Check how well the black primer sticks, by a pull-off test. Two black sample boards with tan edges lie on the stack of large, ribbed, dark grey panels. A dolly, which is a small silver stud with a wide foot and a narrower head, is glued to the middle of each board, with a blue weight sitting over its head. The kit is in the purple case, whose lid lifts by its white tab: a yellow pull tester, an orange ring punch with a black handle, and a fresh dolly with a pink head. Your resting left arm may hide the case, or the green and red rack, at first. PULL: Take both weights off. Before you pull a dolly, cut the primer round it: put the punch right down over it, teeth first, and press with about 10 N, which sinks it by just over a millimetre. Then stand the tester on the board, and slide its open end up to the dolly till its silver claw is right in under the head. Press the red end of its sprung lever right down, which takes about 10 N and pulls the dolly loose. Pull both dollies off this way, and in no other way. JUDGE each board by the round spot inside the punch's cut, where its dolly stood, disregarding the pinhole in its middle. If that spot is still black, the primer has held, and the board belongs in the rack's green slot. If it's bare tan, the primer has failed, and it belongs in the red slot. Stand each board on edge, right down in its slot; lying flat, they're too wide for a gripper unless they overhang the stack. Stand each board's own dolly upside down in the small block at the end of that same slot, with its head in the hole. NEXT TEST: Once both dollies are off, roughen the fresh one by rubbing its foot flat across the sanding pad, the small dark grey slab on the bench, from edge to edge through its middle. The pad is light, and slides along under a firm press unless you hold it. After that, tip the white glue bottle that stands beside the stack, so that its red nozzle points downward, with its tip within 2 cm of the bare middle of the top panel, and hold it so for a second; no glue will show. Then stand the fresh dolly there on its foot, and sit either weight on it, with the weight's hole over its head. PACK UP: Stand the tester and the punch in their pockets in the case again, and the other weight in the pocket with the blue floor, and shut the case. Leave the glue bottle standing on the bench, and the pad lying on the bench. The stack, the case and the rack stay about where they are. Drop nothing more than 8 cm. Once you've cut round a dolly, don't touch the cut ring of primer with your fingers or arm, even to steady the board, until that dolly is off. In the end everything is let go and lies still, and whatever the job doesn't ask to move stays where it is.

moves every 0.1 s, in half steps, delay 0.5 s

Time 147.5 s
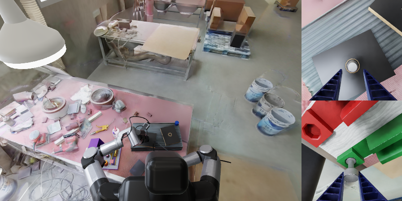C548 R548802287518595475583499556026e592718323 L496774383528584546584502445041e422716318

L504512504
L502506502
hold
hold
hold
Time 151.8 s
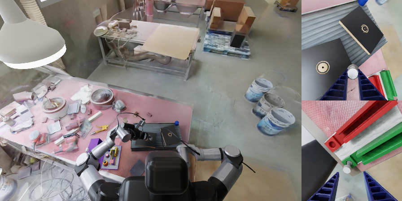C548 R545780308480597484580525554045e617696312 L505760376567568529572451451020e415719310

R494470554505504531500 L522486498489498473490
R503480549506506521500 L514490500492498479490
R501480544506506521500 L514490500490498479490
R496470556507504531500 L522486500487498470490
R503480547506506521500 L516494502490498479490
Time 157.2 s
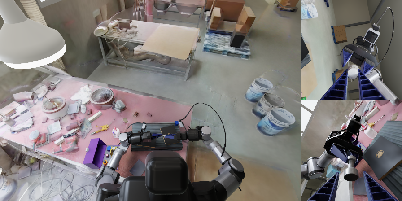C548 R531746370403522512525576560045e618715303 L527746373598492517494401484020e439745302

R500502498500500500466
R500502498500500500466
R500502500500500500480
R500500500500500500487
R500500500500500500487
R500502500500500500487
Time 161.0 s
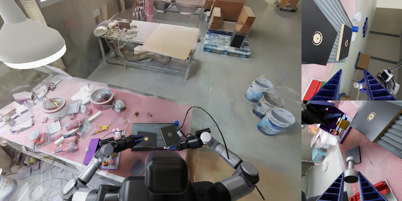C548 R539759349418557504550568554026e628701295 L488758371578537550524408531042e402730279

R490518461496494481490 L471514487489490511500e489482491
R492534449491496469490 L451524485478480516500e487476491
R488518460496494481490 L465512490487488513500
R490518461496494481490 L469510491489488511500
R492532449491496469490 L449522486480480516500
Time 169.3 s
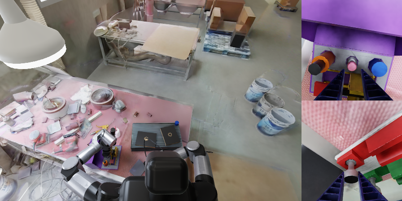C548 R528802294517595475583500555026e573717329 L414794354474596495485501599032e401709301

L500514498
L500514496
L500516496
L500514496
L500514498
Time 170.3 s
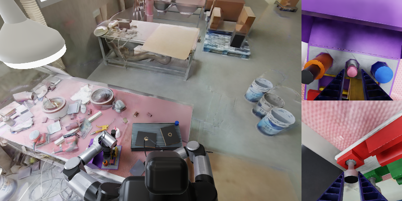C548 R528802294517595475583500555026e573717329 L414800354474596495485501599032e403712301

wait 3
R500500500500500500521 L500502498500500500476
R500500500500500500521 L500502498500500500476
R500498500500500500515 L500500498500500500488
L500500498500500500489
L500500498500500500489
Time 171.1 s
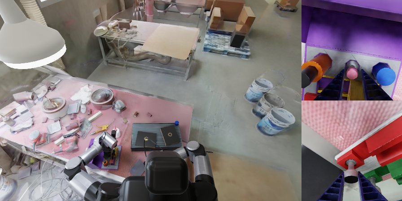C548 R528802294517595475583500555026e573717329 L415802354474596495485501599032e403713301

L500500500500500500489
hold
L500490500
L500480500
L500468500
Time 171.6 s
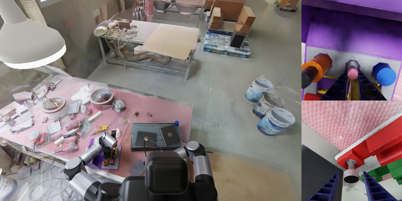C548 R528802294517595475583500555045e573717329 L414802353474596495486501599020e403713301

L502460500
R500482502 L502446502
R498462504 L501434506
R498444522504498504500 L504416504502506500490
R500434538505496507500 L508404503502514500490
R502452557509494509500 L520434502502520500490
R503474567511492511500 L532472500502522500490
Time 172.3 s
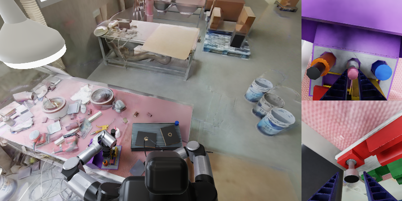C548 R528801294517595474583500555045e574715329 L414794353474596494485502599020e401709300

R507480569511492511500 L537486494500524498490
R501488546507496507500 L523490496500516500490e499478506
R501488546509496507500 L525494497500516500490e501480508
R503484561511492509500 L535496496500522500490
R506480571511492511500 L545498493500524500490
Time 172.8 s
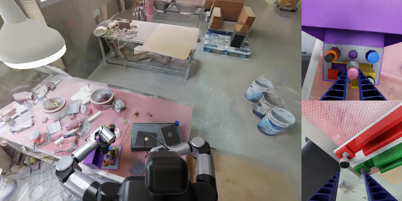C548 R529789305512597480581502559045e579707331 L418777352473596498498501600020e399701300

R503488547507496509500e523498494 L531500495500516500490
R503488547507496507500e521500492 L531500495500516500490
R504486557507492509500 L537498494500520500490e507488513
R506484571511494511500 L545498491500524500490e508486515
R503490547507498509500 L526496497502516500490
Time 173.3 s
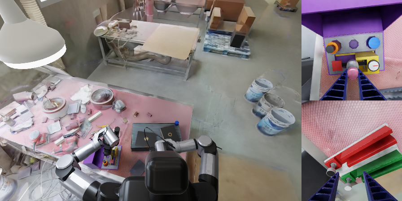C548 R530784320505599489576503565045e586701331 L426776351474596503516502599020e399698302

R503490547507498507500 L531498495500516500490
R503488561509492509500 L539498494500522500490
R508484573513494511500 L545498493500524500490
R505490549509498507500 L527498495500516500490
R505494547507496507500e513508493 L529498495500516500490e507488511
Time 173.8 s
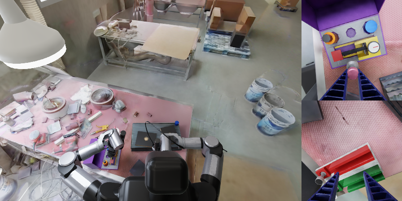C548 R531781333498600496573504568045e592699329 L435776349474596506531502595020e401698304

R503494561509492511500e515510492 L539498494502520500490e512488517
R508492571509494511500 L545498493502524498490
R505496547505498507500 L531500495500516498490
R505498547507498507500 L529498495500516500490
R505500561509492511500 L539498494500522500490
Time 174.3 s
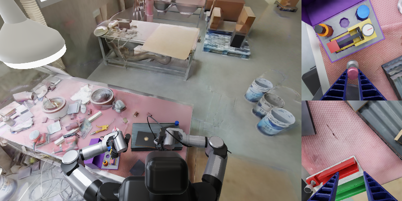C548 R532778348490599503567504574045e596697328 L443776347476596510546502589020e403699307

R510498574511494511500 L545498493500524500490
R507500545505498507500 L527498495502514500490e514486516
R507502545505498507500 L529498495500516500490e514484516
R505502561509494511500 L535498494500522502490
R508502571509494511500e496522498 L545498491500524500490
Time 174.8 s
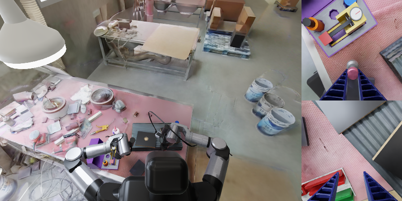C548 R533776363481598510562504578045e599697326 L453776345479597515562502579020e406698311

R505502545505498507500e494520499 L529498495500516500490
R507502545505498507500 L526498497502516500490
R505502561509492509500 L535498494502520500490e520490518
R508502571511496511500 L545498489500524500490e526488523
R507504545505498509500 L529498495500516500490
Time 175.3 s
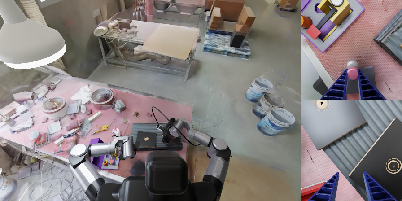C548 R535776379472595517557502582045e599699326 L462776343481597518575502566020e411698315

R507504545505498509500 L527502495500516500490
R505504561509494511500 L533504494500520500490
R510504572509494511500 L539504492500524500490
R509502547505498507500 L526502497500516500490
R504498521 L531508495500520498490e519494512
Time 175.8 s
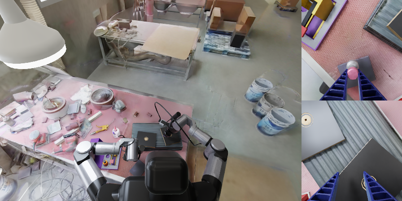C548 R537775393464591521553501585045e596702327 L470776342485596521584502554020e416698319

R498500504 L541518492500532500490e525498515
L541526492502536500490
L537534494500536500490
L527540491498534500490
L519540494500528500490
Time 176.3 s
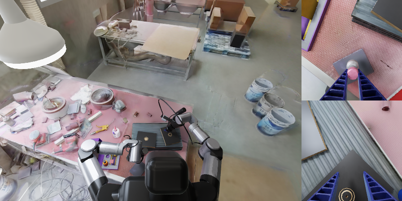C548 R538776405457587525549499587045e590704329 L478778340489597524593501538020e421699322

L511532495500520500490
L506526497500516500490
L502524498500512500490
L502522498498510500490
L502516498500508500490
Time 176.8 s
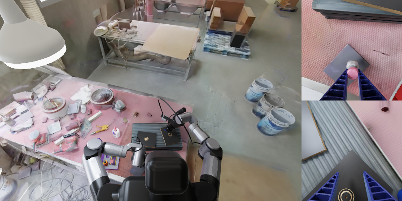C548 R538776405457587525549499587045e590704329 L487786339497596527600501506020e424702324

L502514500500508500490
L502514498498508500490
L502512500500506500490
L502512498500506500490e500516496
L502510498e500514496
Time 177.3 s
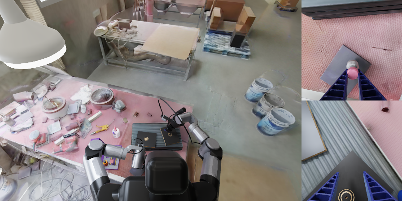C548 R538776405457587525549499587045e590704329 L487792338500596527600501495020e424705323

L500504500
hold
hold
hold
L502506502
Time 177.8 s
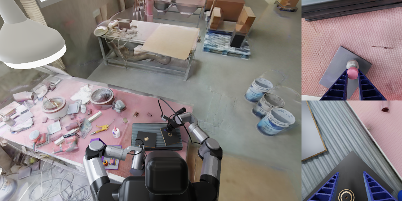C548 R538776405457587525549499587045e590704329 L488795338502597526599501489020e424707323

L502512502
L500512498
L498512498
L500514500
L500512500
L500510498
L500512500
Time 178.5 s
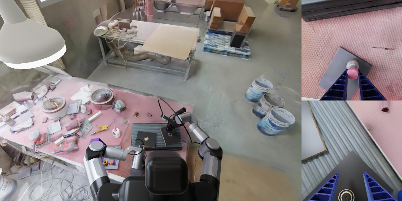C548 R538776405457587525549499587045e590704329 L488797338502596526599501489020e424708322

L500512500
L500510500
L502510498
L500510498
L500510498
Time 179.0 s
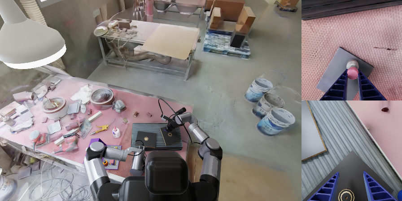C548 R538776405457587525549499587045e590704329 L488800338502596526599501489020e425710322

L500510500
L500510500
L500508500
L500500500
hold
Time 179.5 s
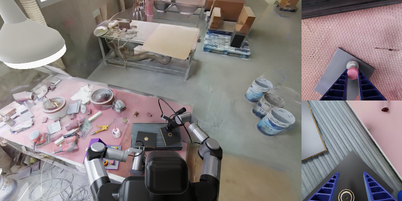C548 R538776405457587525549499587045e590704329 L488802338502596526599501489020e425711322

hold
L498498500
L498496498
L498496498
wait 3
R496508504500500500540 L500498502500500500524
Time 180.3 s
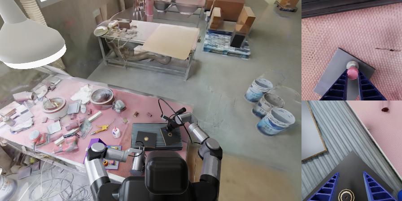C548 R538776405457587525549499587045e590704329 L488803338502596526599501489020e425711321

R491518505500500500540 L500500502500500500524
R491522507500500498540 L500500502500500500516
R493524507500500498521
R493522507500500500508 L500480500
R495522508 L500462500
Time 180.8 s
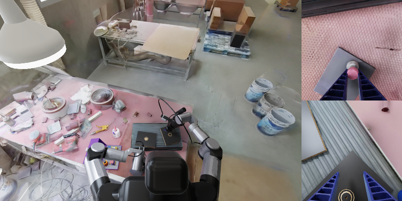C548 R537776405457587525549499587060e589705329 L488802338502597526599501489026e425711321

R498524504 L496452500499508494500
R500524502 L488450497495514489500
R502528498 L478470500492518483500
R502528498 L476492501490524477500
R513518491 L466506498488524479500
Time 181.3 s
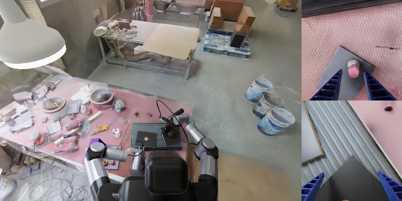C548 R535782407457587525549499587099e584707330 L488799338502597526599501489041e422708320

R526506487 L466508500488522479500
R526502479498506496500 L466510502488522479500
R519502474495510491500 L464512502488522481500
R518504462495510493500 L463512504488520481500e479508472
R527504455496514496500 L463512504488520481500e485520476
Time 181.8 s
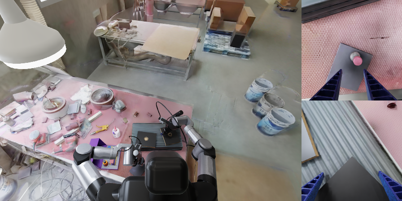C548 R535788406457587525549499587099e583709330 L482793336522596515594483469041e410699314

R532506449498516498500 L461512506488520481500
R528506445498516498500 L461512506488522481500
R521506456498510498500e543508471 L477508506493510489500
R511506469500506500500e526512479 L491506505
R511504475498508502500
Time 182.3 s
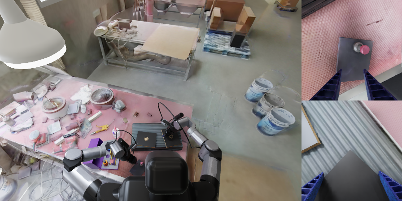C548 R541787400463589527558499581099e593709326 L474795335543590495578461451041e402697306

R513504477498506500500
R505492492
R493482505
R493470509
R495468506
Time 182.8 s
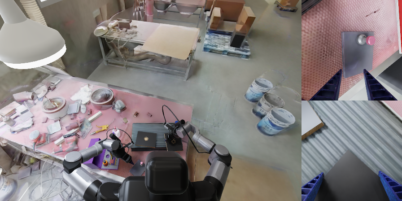C548 R546788391467589531567499575100e604709320 L469796336549586486569452447041e401701304

R500472504
R500476502
R500480502
R502482502
R500484502
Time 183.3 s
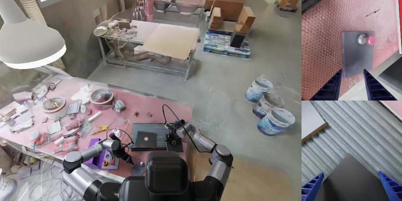C548 R545784390468589531567499574100e605707320 L469796336550586487569452447041e401701304

R500484502
R500484502
R502486502
R502492502
R502496500
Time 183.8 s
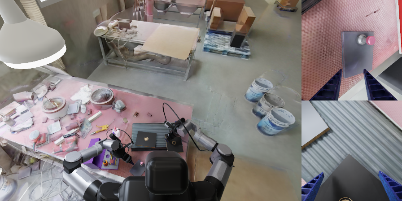C548 R545779390468589531567499574100e606705320 L469796336550586487569452447041e401701304

hold
hold
hold
hold
hold
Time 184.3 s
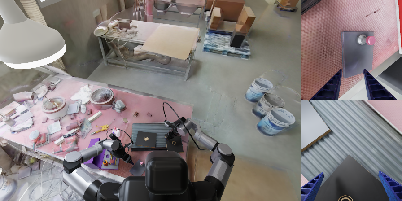C548 R545777391468589531568499574100e607704320 L469796336550586487569452447041e401701304

hold
R502478496496508514460
R503456494495516526460
R513456491495520530460
R512464483495518532470
R521474478495518530482
R521478472493518529494
R526486467493518529500
R530492463495518530500
R535500458493518529500
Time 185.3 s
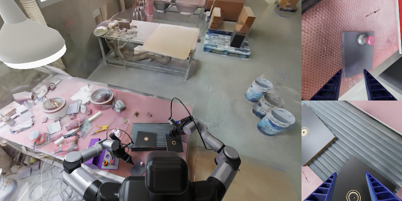C548 R547768388453582532575518564042e614703313 L469796336550586487569452447041e401701304

R535504456493518529500
R537504454493520529500e533514421
R537504454493520529500e527518420
R537504456493518529500
R539506456493520529500
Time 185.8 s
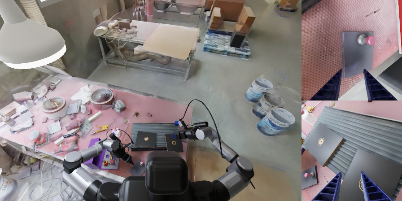C548 R553763379437568537575543550037e625703298 L469796336550586487569452447041e401701304

R539508458493520529500
R535512458493520531500
R534516464493520531500
R532520465493520529500
R529522471493520529500
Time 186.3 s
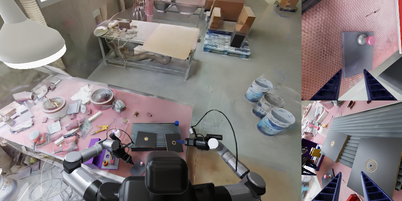C548 R561763368427551545567566534037e631707279 L469796336550586487569452447041e401701304

R525526473493520529500
R523532476493520529500
R521536478493518531500
R518542484493518531500
R517546488491520529500
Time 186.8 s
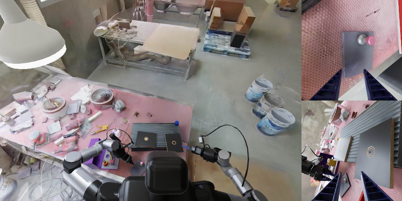C548 R568766358423532555549585520037e629717262 L469796336550586487569452447042e401701304

R511548489491518527500
R507544491493516523500e455548491
R505536494496512520500e460540496
R504526498496510514500
R504522502497508512500
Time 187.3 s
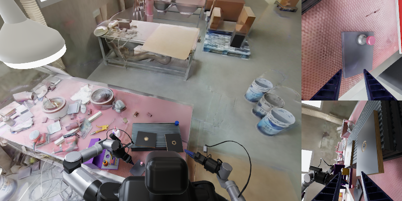C548 R573774354427513567525597508037e620730254 L469796336550586487569452447042e401701304

R500520500497506510500
R500518498497504508500
R498516498499504506500
R498516500499504506500
R498514498497504508500
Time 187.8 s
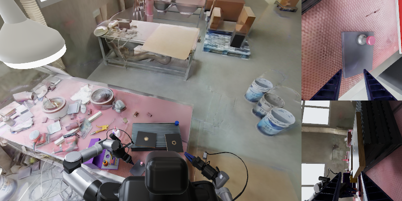C548 R574782353433504574509600502037e612739252 L469796336550586487569452447041e401701304

R500512500497504506500
R498508500
R498504500
R496504498
R496504498
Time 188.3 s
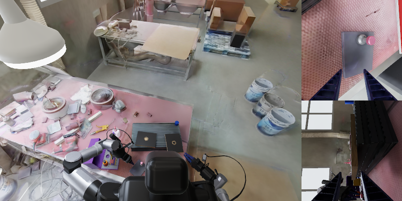C548 R574786353436501577502600500037e609742253 L469796336550586487569452447041e401701304

R498502498
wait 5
R496502504
R491502507
R491502511
R491502511
R491502511
R491502509
R491502509
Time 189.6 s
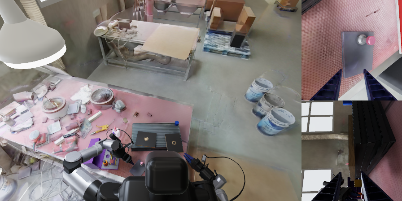C548 R574787353436501577501600500037e608743254 L469796336550586487569452447041e401701304

R491502511
R491502511
R491502509
R491502509
R491500511
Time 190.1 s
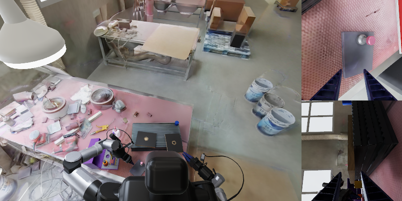C548 R572787355436501577501600500037e607744255 L469796336550586487569452447042e401701304

R491500511
R489500511
R489500509
R491500509
R491500511
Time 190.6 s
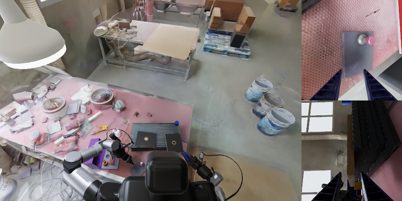C548 R570787358436501577501600500037e606745257 L469796336550586487569452447042e401701304

R491500511
R491502509
R489502511
R491502511
R491500509
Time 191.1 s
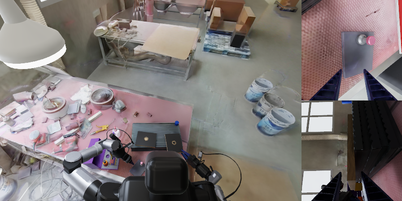C548 R568787360436501577501600500037e606745258 L469796336550586487569452447042e401701304

R491502509
R491500511
R495500508
hold
hold
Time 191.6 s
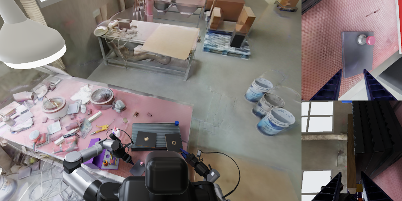C548 R566787363437501577501600500037e605746259 L469796336550586487569452447042e401701304

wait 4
R498500500500498500463
R500500500500498500463
R500500500502500500479
R500500500500500500488
R502500500500500500488
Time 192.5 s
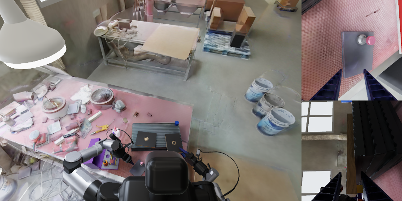C548 R565787364436501577501600500037e605746260 L469796336550586487569452447042e401701304

R502500498500500500488
R502486498
R504472496
R507450495498498498490
R509436495496496496490
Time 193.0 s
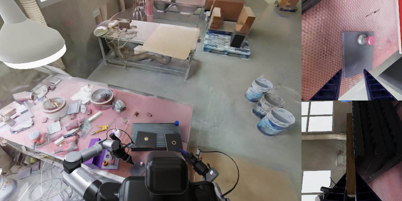C548 R565787364436501577501600500013e605746260 L469796336550586487569452447042e401701304

R506434501489488489490
R506440505480482482490
R501448508478480479490
R495458508478480479490
R497462512478480479490
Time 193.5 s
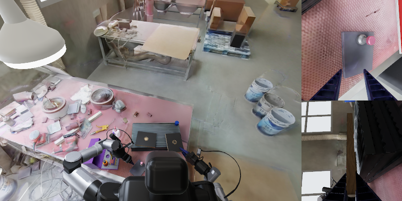C548 R566779363435504576503600497013e612739259 L469796336550586487569452447042e401701304

R499462512476480479490
R501462512476480479490
R501462510478480479490e513428564
R501464510478480479490e503442561
R501464510478480479490
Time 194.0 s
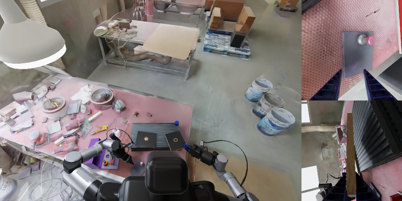C548 R567768365427532561522595476013e628719266 L469796336550586487569452447042e401701304

R503464508478482479490
R503466506476482479490
R502466504476482479490
R498466502478482481490
R496470496478482481490
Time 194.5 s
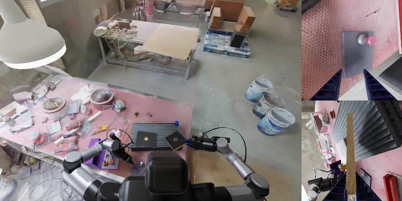C548 R568759367427558536544581461013e632700283 L469796336550586487569452447042e401701304

R497470494478482479490
R495472487476482481490
R494476481476482481490
R491484471476482481490
R488484462476482481490
